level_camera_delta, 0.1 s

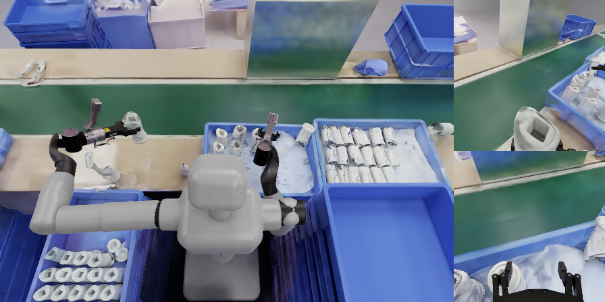R 225 1053 669, 27 53 80, 95 -1 -32, 69. L -413 950 627, 69 44 57, 69 -18 -70, 59. Camera 1237, 1 88 47, 100 -1 0

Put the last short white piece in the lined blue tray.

R500500500500500500501 L565506477500512500459
